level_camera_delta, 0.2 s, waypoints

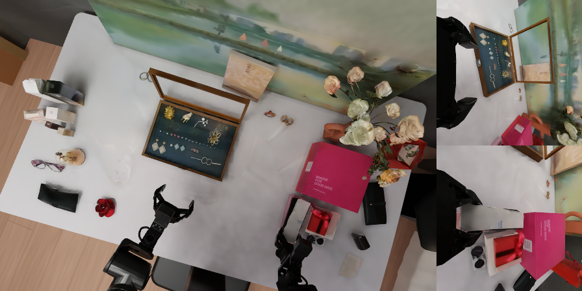R 278 1106 -275, 22 82 53, 92 0 -38, 60. L -140 1005 -98, 39 60 70, 87 3 -50, 107. Camera 1171, 0 100 7, 100 0 0

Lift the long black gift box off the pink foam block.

R498500499500500500460
